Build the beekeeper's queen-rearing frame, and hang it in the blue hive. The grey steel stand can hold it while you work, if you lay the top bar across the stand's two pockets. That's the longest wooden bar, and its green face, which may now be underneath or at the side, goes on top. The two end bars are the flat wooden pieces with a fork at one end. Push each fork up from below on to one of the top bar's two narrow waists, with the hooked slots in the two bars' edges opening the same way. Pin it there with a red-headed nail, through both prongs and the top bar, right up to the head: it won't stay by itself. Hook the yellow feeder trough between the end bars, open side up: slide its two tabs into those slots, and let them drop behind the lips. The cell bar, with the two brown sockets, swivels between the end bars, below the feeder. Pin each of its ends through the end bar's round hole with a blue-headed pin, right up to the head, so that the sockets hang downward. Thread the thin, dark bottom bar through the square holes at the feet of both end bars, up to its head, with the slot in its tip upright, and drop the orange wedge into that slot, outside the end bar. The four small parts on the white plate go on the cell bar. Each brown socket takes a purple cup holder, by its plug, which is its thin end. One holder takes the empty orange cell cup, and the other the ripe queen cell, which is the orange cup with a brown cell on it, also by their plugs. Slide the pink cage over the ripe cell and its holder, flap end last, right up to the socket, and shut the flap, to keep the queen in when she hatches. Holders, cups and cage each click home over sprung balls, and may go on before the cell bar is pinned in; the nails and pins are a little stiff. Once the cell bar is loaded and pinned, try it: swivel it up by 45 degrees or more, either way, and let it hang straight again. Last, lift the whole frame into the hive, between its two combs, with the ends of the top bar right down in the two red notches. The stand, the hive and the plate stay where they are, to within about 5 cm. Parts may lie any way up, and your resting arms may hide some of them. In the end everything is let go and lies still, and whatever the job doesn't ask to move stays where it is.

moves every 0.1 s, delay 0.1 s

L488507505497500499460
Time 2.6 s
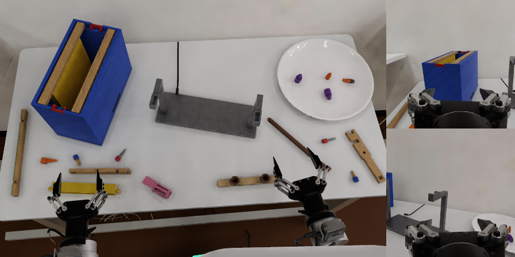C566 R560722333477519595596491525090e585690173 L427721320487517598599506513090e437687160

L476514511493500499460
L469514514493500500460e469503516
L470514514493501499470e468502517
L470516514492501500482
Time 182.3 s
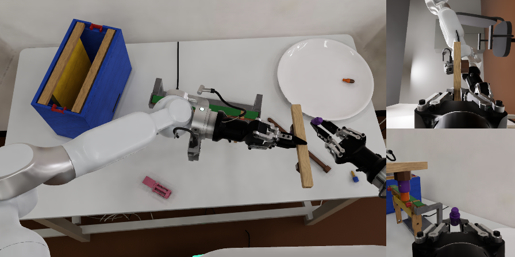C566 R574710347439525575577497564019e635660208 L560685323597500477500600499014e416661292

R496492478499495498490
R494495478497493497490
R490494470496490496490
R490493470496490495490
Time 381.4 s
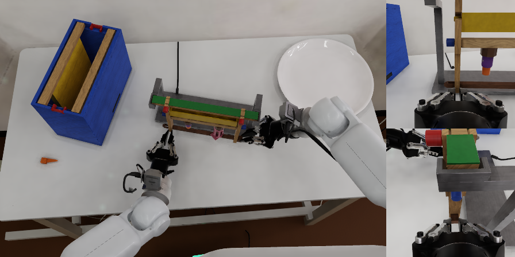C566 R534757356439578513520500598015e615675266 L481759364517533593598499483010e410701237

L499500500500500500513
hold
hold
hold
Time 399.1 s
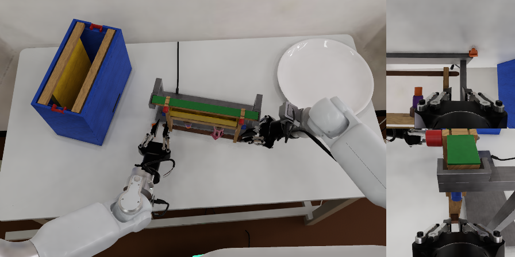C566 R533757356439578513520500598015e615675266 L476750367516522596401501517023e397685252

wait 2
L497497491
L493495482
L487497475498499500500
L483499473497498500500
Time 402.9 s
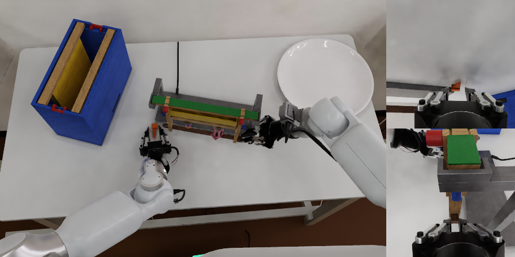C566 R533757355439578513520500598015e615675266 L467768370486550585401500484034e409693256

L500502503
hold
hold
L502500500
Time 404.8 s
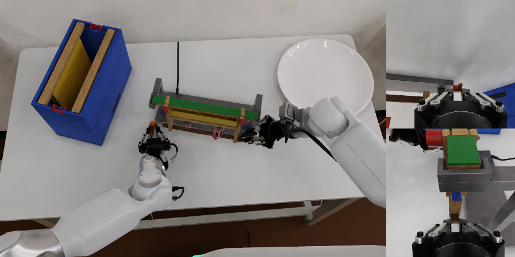C566 R533757355439578513520500598015e615675266 L467762371487550586401503484016e406691255

L488497484505494484490
L488497485505494484490
L487498486505493484490
L488497487506493483490
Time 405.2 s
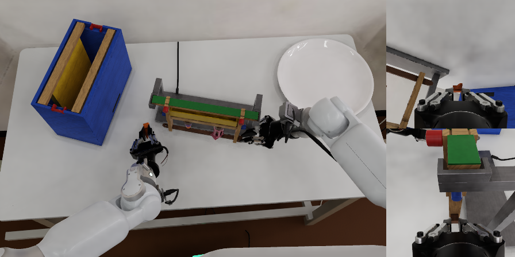C566 R533757355439578513520500598015e615675266 L462758366490544589407527476016e401691246

L488498486506493483490
L486498486505493484490e500510464
L487498487505494484490e504513460
L486498486506493483490
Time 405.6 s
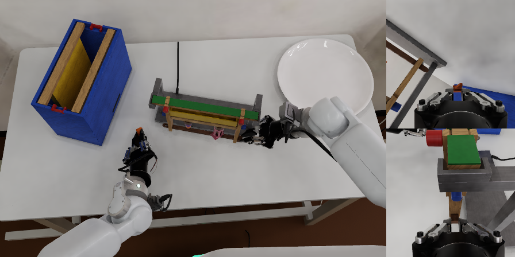C566 R533757355439578513520500598015e615675266 L457756361491538592419551471016e400694235

L486498487506492484490
L487498487505493484490e511511464
L487497487505493483490e515513459
L483499486505492483490
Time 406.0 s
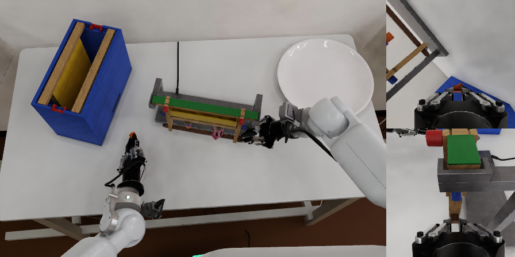C566 R533757355439578513520500598015e615675266 L453755357491531594437571470016e403698222

L485497487506493484490
L486497487506493484490e522510464
L485500486505493484490e529512460
L482501485505492483490
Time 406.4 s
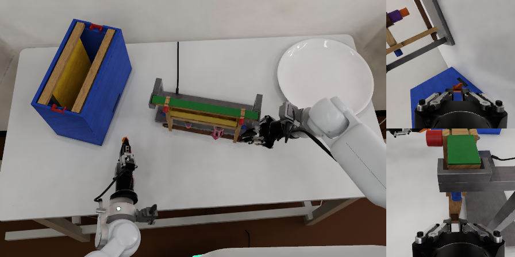C566 R533757355439578513520500598015e615675266 L448753352489525596459587473016e410701209

L481499487505492484490
L485499487505492484490e532508470
L486499487505493484490e538508468
L483501485505492484490
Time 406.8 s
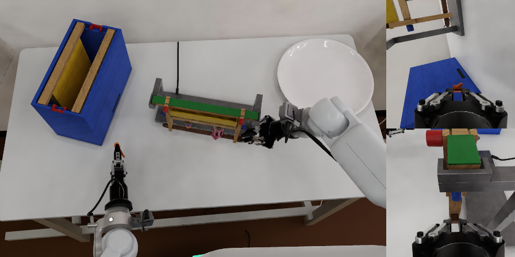C566 R533757355439578513520500598015e615675266 L443751347484520597484596478016e421704197

L481499486506492484490
L485499486505493484490
L490501491502495491490
L492499493503496492490
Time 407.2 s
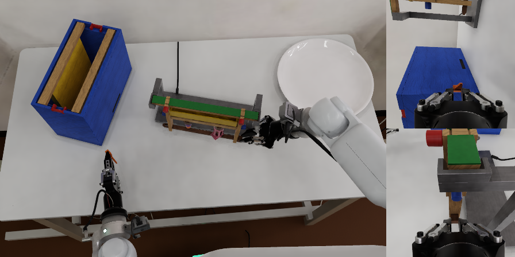C566 R533757355439578513520500598015e615675266 L437751341479516596508599485016e431705189

L492496493505496490490
L491499491503496491490
L494501494501497495490
L496499496502498495490
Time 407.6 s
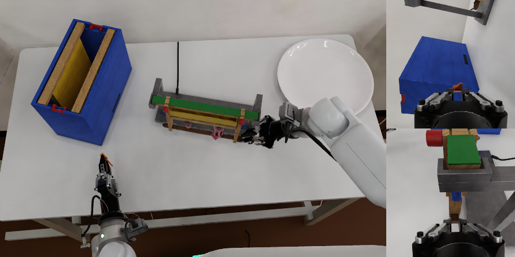C566 R533757355439578513520500598015e615675266 L434751339475514596520597491016e434705187

L496498496503497494490e496498499
L494499494502497494490e493497499
L496499494502498494490
L495498494502498494490
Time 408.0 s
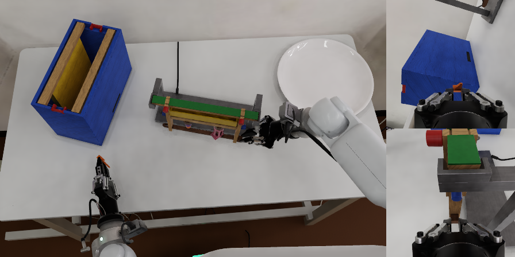C566 R533757355439578513520500598015e615675266 L432750337473513595529596495016e434704186

L497499496501498496490
Le496499501
Le495499502
hold
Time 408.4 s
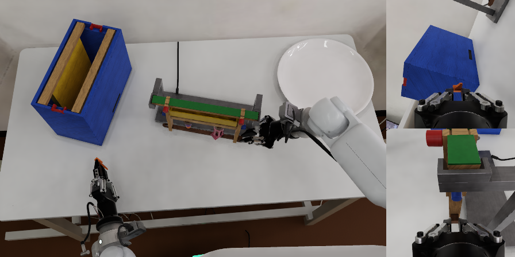C566 R533757355439578513520500598015e615675266 L430750336471513595534594497016e434704185

hold
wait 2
L495498496503498493490
L489497491506495486490
L486498486506493484490
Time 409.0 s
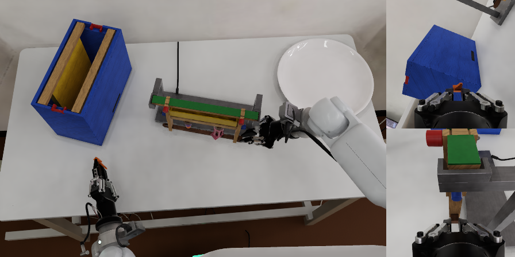C566 R533757355439578513520500598015e615675266 L429749335470512595540592501016e434704185

L486498486505493484490e499496493
L486497487505493484490e493495494
L489496488506494485490
L489498487506494484490
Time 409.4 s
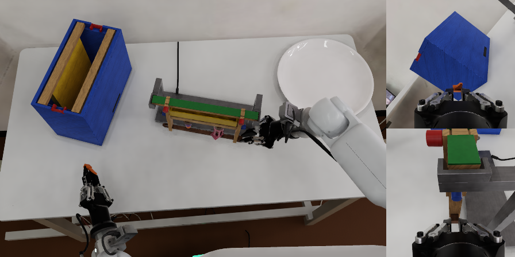C566 R533757355439578513520500598015e615675266 L424748330463511592560579514016e436703182

L487499487505493483490e498495493
L485497487505493484490e492495494
L489495488506494484490
L486499486506492484490
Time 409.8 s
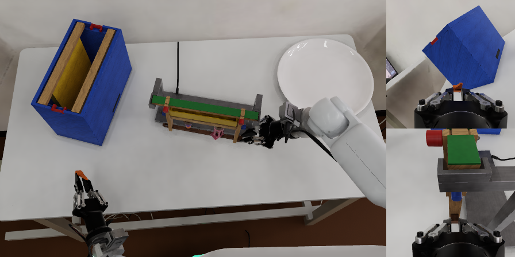C566 R533757355439578513520500598015e615675266 L418747324457513590575560527016e436701179

L482501486506491485490e498497496
L477507486505488487490e494500502
L476511486505487489490
L476518487505486491490
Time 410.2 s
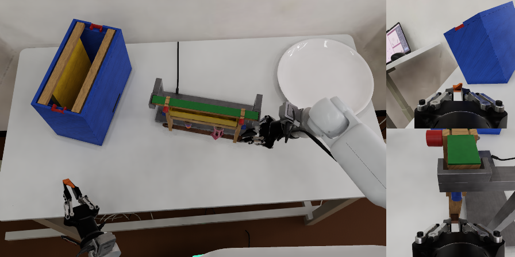C566 R533757355439578513520500598015e615675266 L410748318447514583580541544016e437701178

L471522487503484492490e504509515
L482515493501490495490e489505514
L491510500502492496490
L490515499502487492490
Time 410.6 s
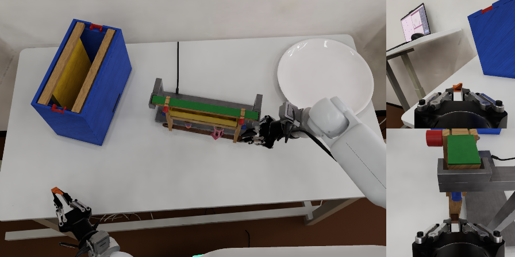C566 R533757355439578513520500598015e615675266 L401754314434516573574530560016e439704183

L495514505502485489490e509514526
L500509510503485488490e503513531
L510504519503488488490
L515504520503488487490
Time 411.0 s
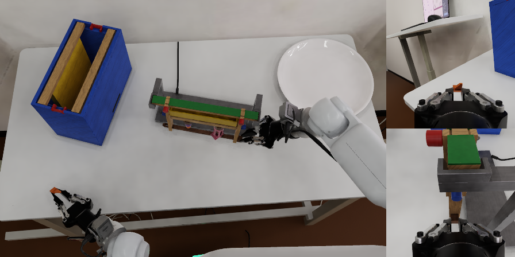C566 R533757355439578513520500598015e615675266 L400758316423525559563517576016e442709193

L515504519503487486490e514511536
L511504518502488487490e504509536
L508500515502494493490
L505506507501497497490
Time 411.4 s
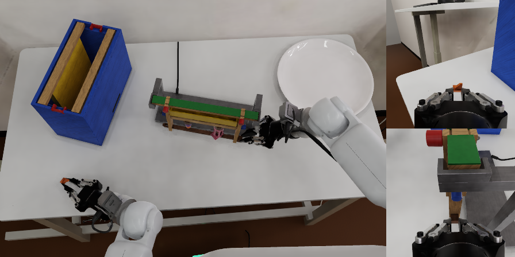C566 R533757355439578513520500598015e615675266 L405759323420537547551503586016e447713205

L503514501500497498490e489501513
L502514501500498498490e484500514
L501509505500500499490
L502509502
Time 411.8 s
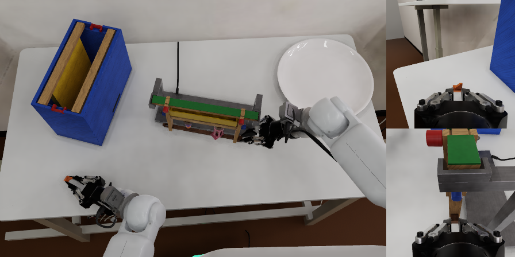C566 R533757355439578513520500598015e615675266 L406763325419539544548500588016e445713210

L501506501499499499490
L501507500e490499507
L500508500e487499507
L499507500
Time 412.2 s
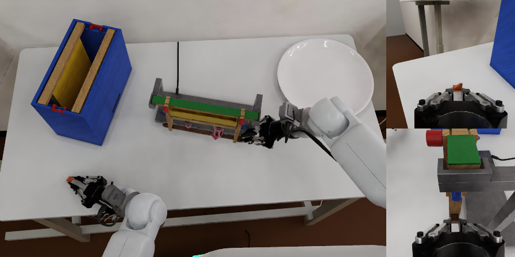C566 R533757355439578513520500598015e615675266 L406766325419541543547499588016e444714212

L501506499
L500504499
hold
hold
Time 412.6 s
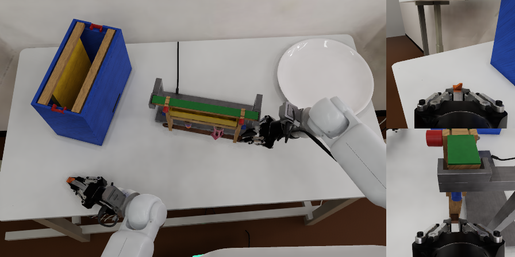C566 R533757355439578513520500598015e615675266 L406767325419540543547500588016e442713213

hold
L500501500500500500519
L500501500500500500519
L501501500500500500516
L501500500500500500505
hold
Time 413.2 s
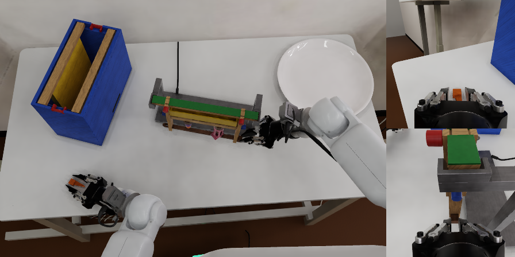C566 R533757355439578513520500598015e615675266 L406768325419540543547500588034e442713213

hold
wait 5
L507488496
L515476491
L517476492497505499500
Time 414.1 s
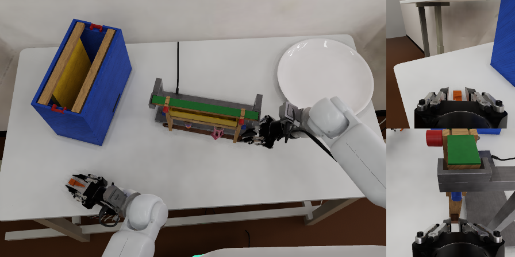C566 R533757355439578513520500598015e615675266 L408764324419540543547501588034e442713212

L514481494494510498500
L505488497492513497500
L501494500490515497500
L498495500490515497500
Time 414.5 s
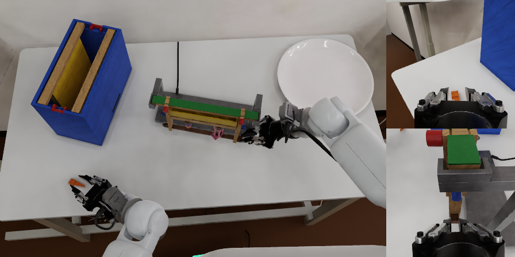C566 R533757355439578513520500598015e615675266 L413759323428548550560508580034e437711205

L498495500490514497500
L498495500490515498500
L498495501490515498500
L497495500489515497500
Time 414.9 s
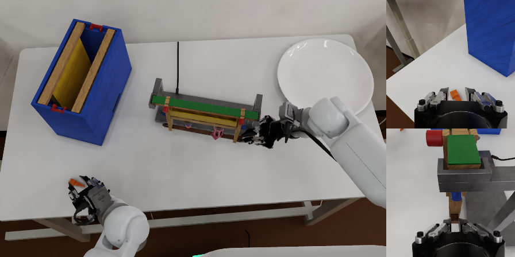C566 R533757355439578513520500598015e615675266 L413758323442560555576516563034e425707200

L498494501490515497500
L497494501490515498500
L499496501489515498500e454475511
L497494501490515498500e449470516
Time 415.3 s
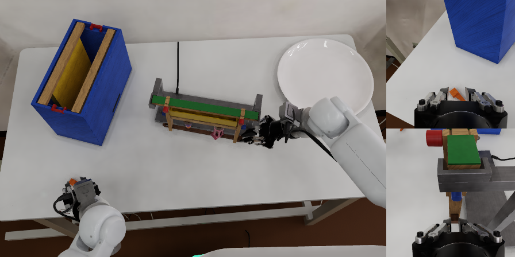C566 R533757355439578513520500598015e615675266 L413758322460573555590520538034e409698200

L496492503490516498500
L499495502489515497500
L497494503490515498500e444447535
L497494503490516499500e447438539
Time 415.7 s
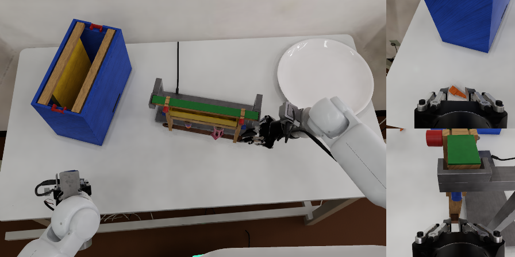C566 R533757355439578513520500598015e615675266 L413757323474582551597520517034e392685207

L497495501489516499500
L496496502489515499500
L494497501489515499500
L494497501489515499500
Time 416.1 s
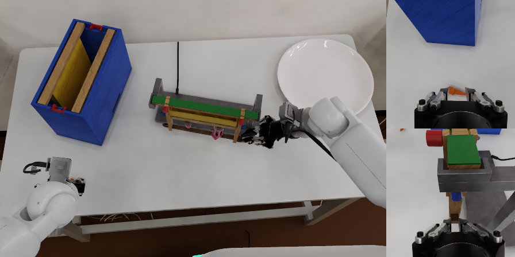C566 R533757355439578513520500598015e615675266 L414755323489590541598516491034e375660223

L492497501489515499500
L493498500489515498500
L490497499488516498500e501440540
L488497500491511500500e502457527
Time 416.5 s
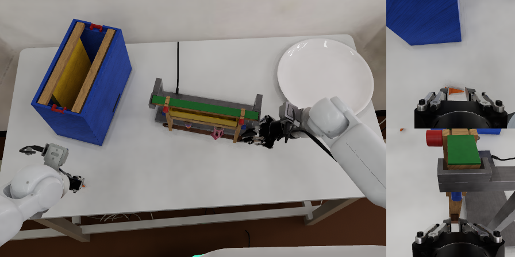C566 R533757355439578513520500598015e615675266 L415755323500595530595509470034e370640236

L486497501495506501500e502473515
L488497502
L497501498
hold
